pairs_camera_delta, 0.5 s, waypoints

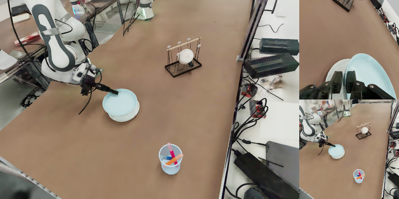R -199 -41 930, 84 33 43, 43 8 -90, 7. Camera 738, -11 -65 -75

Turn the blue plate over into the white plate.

position x=+17 y=+0 z=+9 rotation rx=+5.4 ry=+6.3 rz=+6.0 grip=-7
